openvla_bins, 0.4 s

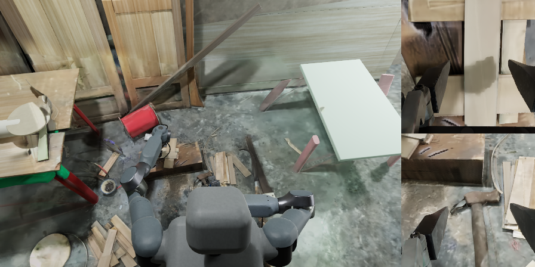R 45 284 1417, -22 -19 96, 95 -27 16, 66. L -276 131 1612, -16 44 89, 6 -89 45, 60. Camera 1604, -1 -53 -85

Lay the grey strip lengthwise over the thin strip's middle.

128 128 128 128 128 128 169 119 113 83 128 128 128 152
